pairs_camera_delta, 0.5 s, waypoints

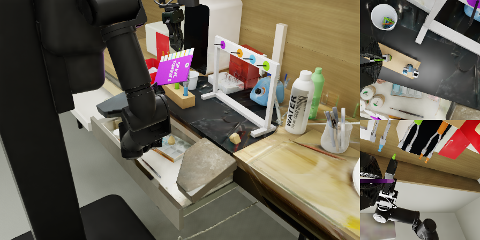R -91 -143 1365, 7 -91 40, -72 -32 -61, 7. L -7 -299 1455, 16 91 39, -57 41 -71, 4. Camera 737, -1 -85 -52

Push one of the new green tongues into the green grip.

R: rotation rx=-0.1 ry=+0.0 rz=+0.0 grip=-7 | L: position x=+1 y=+12 z=+10 rotation rx=+2.2 ry=-1.1 rz=-0.5 grip=-4
